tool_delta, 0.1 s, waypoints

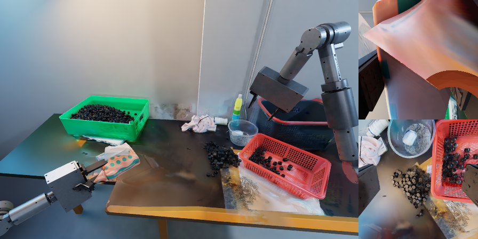R 319 340 573, -3 92 38, 72 29 -63, 78. L -261 483 418, 73 1 68, -1 100 -1, 45. Base. Camera 606, 0 55 83, 100 0 0

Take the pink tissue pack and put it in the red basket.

R501500500500499499501 L513489543500500500494 B500500503
